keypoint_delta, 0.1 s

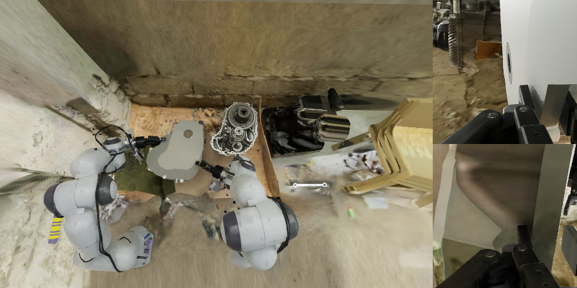R -107 1109 185, -86 31 40, -28 -95 13, 30. L -323 1114 336, 97 16 17, -16 99 -4, 23. Camera 1236, 0 96 27, 100 0 0

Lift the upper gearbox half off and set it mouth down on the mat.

R518523499501486507514543499 L521527486506471491498517490
